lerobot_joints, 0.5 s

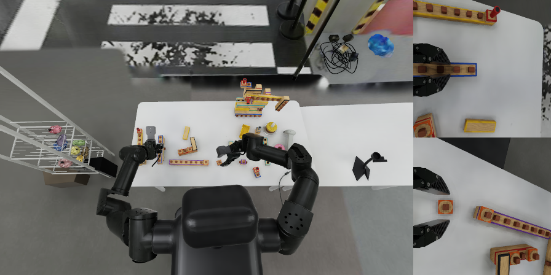R joints -67 -35 104 -82 -24 14 41, 395 -67 46, -11 44 -89, 97 25 0, 48. L joints -21 42 -21 -90 74 58 35, 497 326 82, 46 1 -89, 3 -100 0, 18. Camera 47 22 1337, 37 0 -93, -2 -100 -1
{"right_j1.pos": -67.2, "right_j2.pos": -35.1, "right_j3.pos": 104.0, "right_j4.pos": -81.6, "right_j5.pos": -24.3, "right_j6.pos": 14.2, "right_j7.pos": 40.6, "right_grip.pos": 45, "left_j1.pos": -20.8, "left_j2.pos": 42.2, "left_j3.pos": -21.0, "left_j4.pos": -90.4, "left_j5.pos": 74.3, "left_j6.pos": 58.5, "left_j7.pos": 35.1, "left_grip.pos": 17}

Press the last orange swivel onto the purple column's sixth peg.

{"right_j1.pos": -64.6, "right_j2.pos": -31.3, "right_j3.pos": 104.2, "right_j4.pos": -75.9, "right_j5.pos": -23.7, "right_j6.pos": 12.2, "right_j7.pos": 39.8, "right_grip.pos": 42, "left_j1.pos": -20.8, "left_j2.pos": 42.2, "left_j3.pos": -20.9, "left_j4.pos": -90.4, "left_j5.pos": 74.4, "left_j6.pos": 58.5, "left_j7.pos": 35.2, "left_grip.pos": 16}
